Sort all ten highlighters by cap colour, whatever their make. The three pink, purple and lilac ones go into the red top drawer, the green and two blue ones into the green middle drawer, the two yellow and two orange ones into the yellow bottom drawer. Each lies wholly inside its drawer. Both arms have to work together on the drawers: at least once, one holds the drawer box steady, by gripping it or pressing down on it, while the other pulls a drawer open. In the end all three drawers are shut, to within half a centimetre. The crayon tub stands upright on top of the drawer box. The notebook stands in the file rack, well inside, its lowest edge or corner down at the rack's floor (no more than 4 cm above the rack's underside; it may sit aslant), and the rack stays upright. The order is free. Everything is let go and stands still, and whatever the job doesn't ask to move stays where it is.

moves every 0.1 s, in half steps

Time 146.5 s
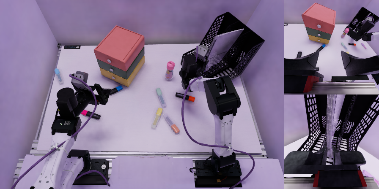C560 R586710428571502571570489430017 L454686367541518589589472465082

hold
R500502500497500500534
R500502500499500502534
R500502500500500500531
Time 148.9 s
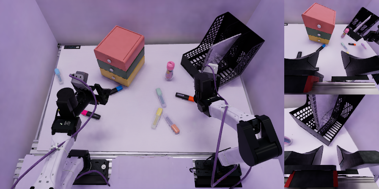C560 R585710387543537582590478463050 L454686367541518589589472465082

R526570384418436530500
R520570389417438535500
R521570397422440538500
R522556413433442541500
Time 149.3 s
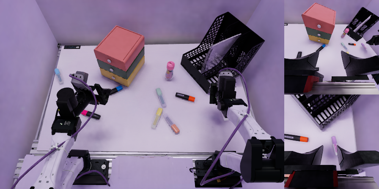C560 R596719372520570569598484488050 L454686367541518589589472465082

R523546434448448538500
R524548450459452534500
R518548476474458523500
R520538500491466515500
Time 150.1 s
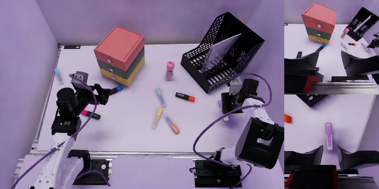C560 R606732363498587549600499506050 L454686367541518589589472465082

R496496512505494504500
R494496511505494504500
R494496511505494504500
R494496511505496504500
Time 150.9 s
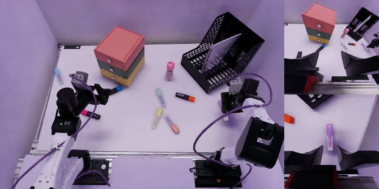C560 R605732364495586551600501508050 L454686367541518589589472465082

R500496503
R502496504
R502496504
R502496504
hold
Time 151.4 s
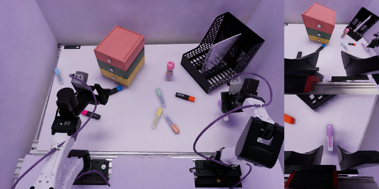C560 R605732365495586551600501508050 L454686367541518589589472465082

hold
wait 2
R504508511504500498500
R507514523508498496500
R506526525508498496500
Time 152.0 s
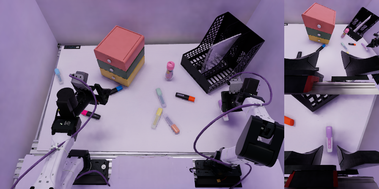C560 R606732367496585553600500508050 L454686367541518589589472465082

R503538520505498496500
R497542508
R494544498
R491542483493498502500
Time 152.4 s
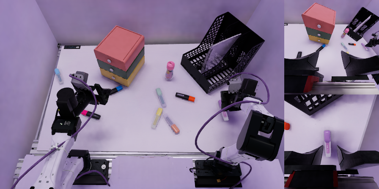C560 R607736370497584555600499508050 L454686367541518589589472465082

R488536476490498503500
R487530475490498503500
R488524476490498503500
R487522477493498502500
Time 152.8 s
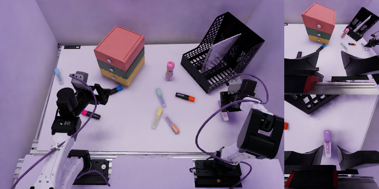C560 R607738369496584554600499508050 L454686367541518589589472465082

R489520479493498502500
R489520479493498502500
R489520479493498502500
R489518481494498501500
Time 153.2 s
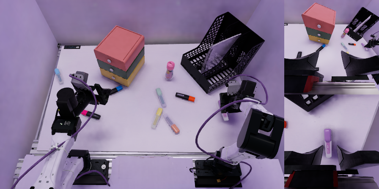C560 R607739368496585553600500508050 L454686367541518589589472465082

R491510488
R495504496
hold
R498498503
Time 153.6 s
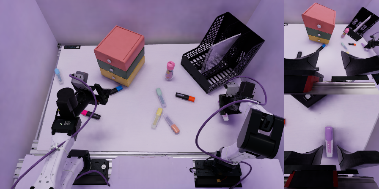C560 R606741366495586551600501509050 L454686367541518589589472465082

hold
hold
hold
R503498500
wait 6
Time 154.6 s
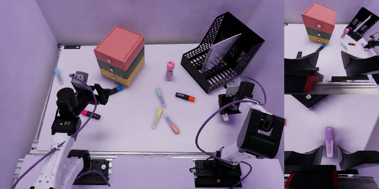C560 R606741366495586551600500509050 L454686367541518589589472465082

R502498501500500500460
R502498501500500500460
R502498501500500500461
R502498501500500500477
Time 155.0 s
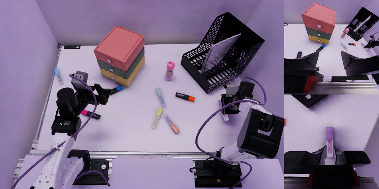C560 R606741366495586551600500509024 L454686367541518589589472465082

R502498501500500500477
R502498501500500500477
hold
R500500500
R500502490494504501490
R501506483490510503490
R496498479489512501490
R490488477489514501490
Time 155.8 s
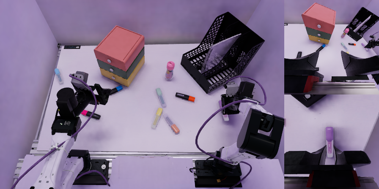C560 R606741366496587550600500508024 L454686367541518589589472465082

R459472481492518501490
R426460491494522501490
R388452504498528499490
R367454511500536497490
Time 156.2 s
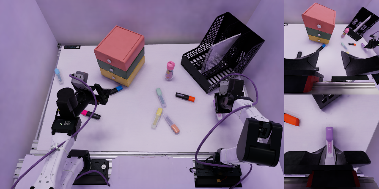C560 R596736365499587549600498505024 L454686367541518589589472465082

R358462514499544494490
R360462521505552491490
R363466523506556489490
R365476524505558491490
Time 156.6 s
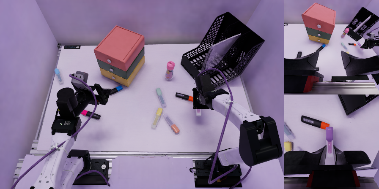C560 R566729368506586551600496496024 L454686367541518589589472465082

R364486519502556494490
R362490515504554498490
R361500509504550501490
R360508508505546504490
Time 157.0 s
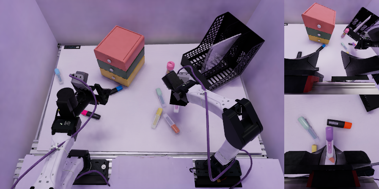C560 R540727371512586550598498481024 L454686367541518589589472465082

R366520510503542502490
R370526511503538502490
R387532512503532500490
R400534511502528497490
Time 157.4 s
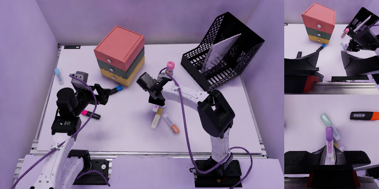C560 R516730374513586549595503470024 L454686367541518589589472465082

R424538510501522496490
R438542508499516494490
R459538511502510497490
R465532519507504501490
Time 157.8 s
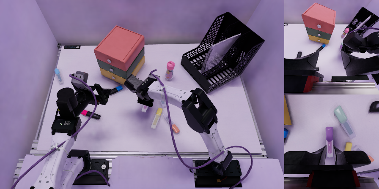C560 R504736375514587548594504466024 L454686367541518589589472465082

R487524510505502496490
R497518508504502495490
R503514502502502494490
R503514502501502493490
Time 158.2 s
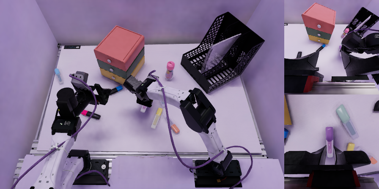C560 R503737376513587548594505466024 L454686367541518589589472465082

R503514502501504493490
R503514502502504494490
R503512502502504494490
R504510501502502494490
R504510501502502494490
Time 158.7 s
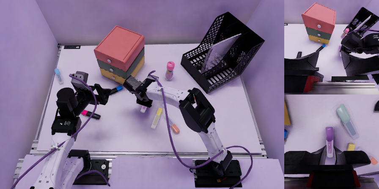C560 R503738376514586548594504466024 L454686367541518589589472465082

R504506501502502494490
hold
R502496501
R503496500
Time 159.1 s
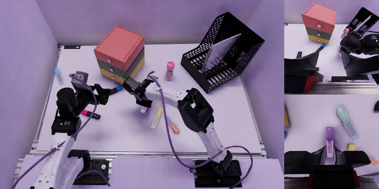C560 R503739376516586549594503465024 L454686367541518589589472465082

hold
hold
hold
hold
hold
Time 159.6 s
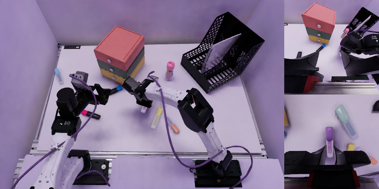C560 R504739376516586549594502465024 L454686367541518589589472465082

R500500500499500502523 L492498504495496506468
R500500500500500500523 L485498509491492511468
R500500500500500500522 L485476539484490518476
L485448569483488522500
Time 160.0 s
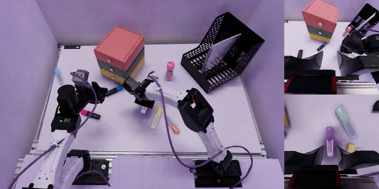C560 R504739376516586549594502465046 L453686370539525589591473468050

R505490496500504497500 L488438610477488530500
R509478495501508496500 L488452630472488536500
R489460507509510505500 L487476644468486541500
R467448520519512515500 L487492647467484546500
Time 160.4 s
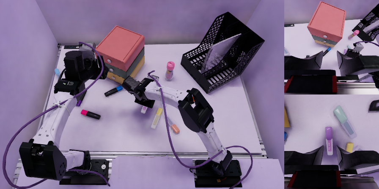C560 R504736376518585549593503462046 L453679393530543585595482475050

R452442523523512523500 L490496641476484544500
R446438524525512527500 L490500637480486543500
R441434528528514532500 L489510618486490535500
R434424533533516538500 L489514605488492529500
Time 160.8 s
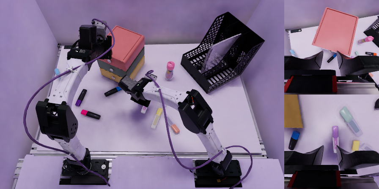C560 R498733378514582555590513458046 L455680417518555582598497481050

R417406542544522551500 L496512583501496516500
R401388550554526562500 L507504569510498503500
R389376556561532572500 L508506539511500499500
R386372556564534577500 L508502529514500498500
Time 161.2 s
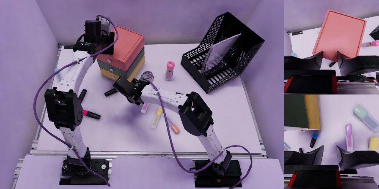C560 R485724382504572570580540455046 L455684426515556582598500482050

R393378556566536579500 L507512518511500499500
R402382555567536580500 L504532511506500499500
R414388552566536579500 L501542498498500499500
R425398548564536577500 L498552486490500500500
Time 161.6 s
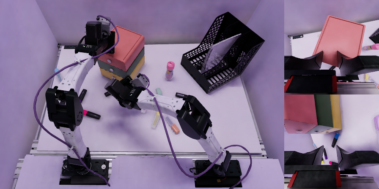C560 R471711387495548587554575462046 L456684429516550585598500481050

R434410550563532569500 L497552478486500502500
R439426549563530559500 L497552475483500502500
R446444554557530554500 L497552475482498504500
R450444558554528554500 L497552475480498503500
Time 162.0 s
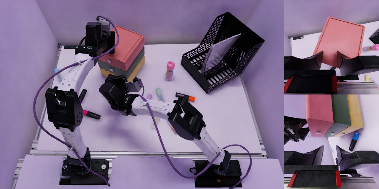C560 R461704394498522597528594479046 L456684429516548586598500481050

R454430566549524551500 L497552475480498503500
R463416570546522551500 L497552475480500503500
R473420568538514542500 L497552475480500503500
R483436568530506533500 L497552475480500503500
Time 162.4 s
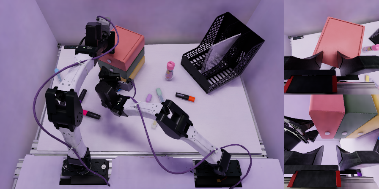C560 R453697401504503600505600497046 L456684429516548586598500481050

R498464554518502519500 L497552475480500503500
R511484551509502512500 L497552475480500503500
R513494538505500504500 L497552475480500503500
R506494525 L497552475480498503500
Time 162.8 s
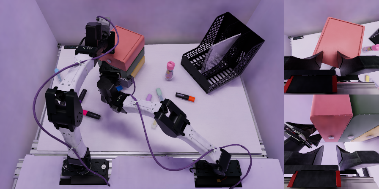C560 R454695407507499600499600501046 L456684429516548586598500481050

R499498514 L497552475479498504500
R497498510503494502500 L497552475479500504500
R497498510503494502500 L497552475479500504500
R497498510503494502500 L497552475479500504500
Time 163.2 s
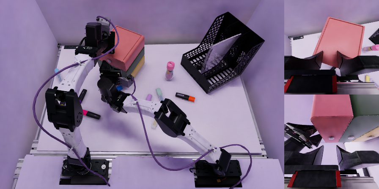C560 R454694407507499600498600501046 L456684429516548586598500481050

R499500512 L497552475480500503500
R500502510 L497552475480500503500
R499506507 L497552475480500503500
R498506503 L497552475479500504500
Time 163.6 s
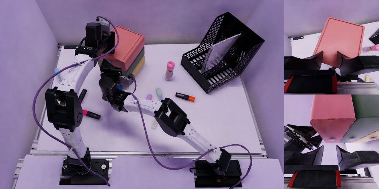C560 R455694409506498600497600503046 L456684429516547587598500481050

R497504498 L497552475479500504500
R495504496 L497552475478500503500
R498504496 L497552475478500503500
R500502497 L497552475478500503500
R498502496 L497552475479500504500
L497552475479500504500
L497550478479500504500
L497548478480500503500
L497548478480500503500
R502498507502498501500 L497548478480500503500
R503494515504494505500 L497548478480500503500
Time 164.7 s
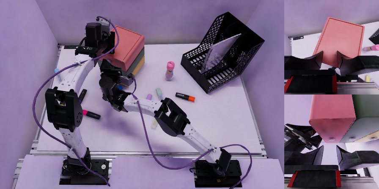C560 R454694409505497600497600503046 L456684429516547587598500481050

R510500520503496502500 L497548478480500503500
R516508525500498500500 L497548478480500503500
R525514527498502496500 L497548478480500503500
R526516522496506495500 L497548478480500503500
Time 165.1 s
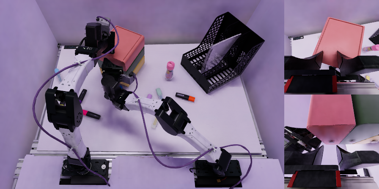C560 R456695412505497600497600503046 L456684429516547587598500481050

R517512513 L497548478480500503500
R509504505 L497548478480498503500
R506504502 L497548478480500503500
R506504502 L497548478480500503500
R506504502 L497548478480500503500
R506504502 L497548478480500503500
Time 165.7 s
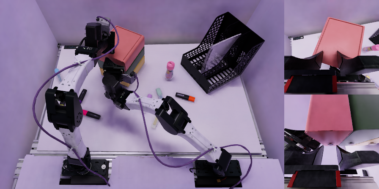C560 R457695413506498600498600503046 L456684429516547587598500481050

R506504502 L497548478480500503500
R506502502 L497548478480500503500
R503498502 L497548478480500503500
R503494502 L497548478480500503500
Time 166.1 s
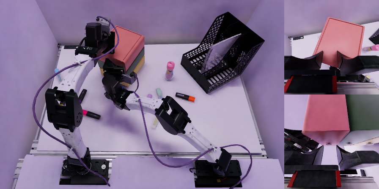C560 R457697413505499600500600501046 L456684429516547587598500481050

R503492502 L497548478480498503500
R503490502 L497548478480498503500
R502490501 L497548478480500503500
R500490500 L497548478480500503500
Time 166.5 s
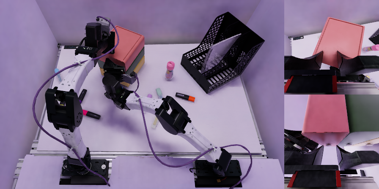C560 R458697413506499600500600501046 L456684429516547587598500481050

R500490500 L497548478480500503500
R498490499 L497548478480500503500
R498490499 L497548478480500503500
R500492500 L497548478480500503500
R500490500 L497548478480500503500
R498492499 L497548478480500503500
R500492500 L497548478480500503500
R500492500 L497548478480500503500
R500492500 L497548478480500503500
R500492500 L496548476480498503500
R500492500 L497548478480500503500
R503488500 L497548478480500503500
R507484501502500504500 L497548478480500503500
R507484501 L497548478480500503500
R507484501 L497548478480500503500
R506486499 L497548478480500503500
R506484499 L497548478480498503500
R506486499 L497548478480498503500
R503488500 L497548478480500503500
R502496501 L497548478480500503500
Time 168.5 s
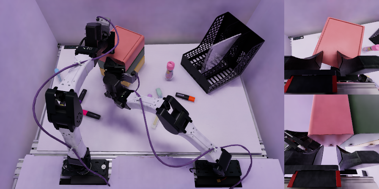C560 R458695413506498600499600502046 L456684429516547587598500481050

L497548478480500503500
R500506500 L497548478480500503500
R500506500 L497548478480500503500
R498506499 L497548478480500503500
R498506499 L497548478480500503500
R498506499 L497548478480500503500
R498506499 L497548478480500503500
R498506499 L497548478480500503500
R498506499 L497548478480498503500
R498506499 L497548478480500503500
R498506499 L497548478480500503500
R498504499 L497548478480500503500
R498504499 L497548478480500503500
R498504499 L497548478480500503500
R498504499 L497548478480500503500
R497504500 L497548478480500503500
L497548478480498503500
L497548478480498503500
R498504499500500500460 L497548478480500503500
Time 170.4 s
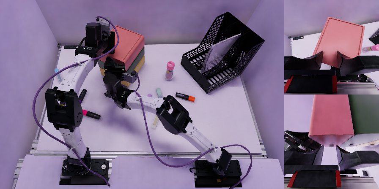C560 R459695413506498600498600502041 L456684429516547587598500481050

R500504500500500500460 L497548478480500503500
R499504502500500500465 L497548478480500503500
R499492502502500504480 L497548478480500503500
R499492502502500504480 L497548478480500503500
R497492500502500504480 L497548478480500503500
R499492502 L497548478480498503500
R499492502 L497548478480498503500
R497484490504500508490 L497548478480500503500
R494476478507500511490 L497548478480500503500
R478476447506496512490 L497548478480500503500
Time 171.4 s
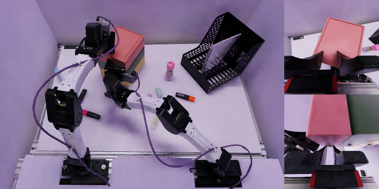C560 R458696413506499600500600501021 L456684429516547587598500481050

R467476422506492512490 L497548478480500503500
R446478387504486511490 L497548478480500503500
R431478363502482507490 L497548478480500503500
R428482361500480503490 L497548478480498503500
